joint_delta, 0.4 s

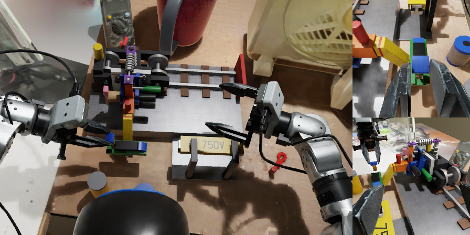R joints -31 -79 22 4 78 1 58, 314 -146 159, 39 91 -10, 92 -40 1, 81. L joints -53 63 -24 -4 -44 30 -77, 273 65 104, -5 -89 -45, -100 6 0, 17. Camera -3 -2 716, 46 -10 -88, -5 -99 9

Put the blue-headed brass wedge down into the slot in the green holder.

R500500500500500500500501 L497519460499477468520483
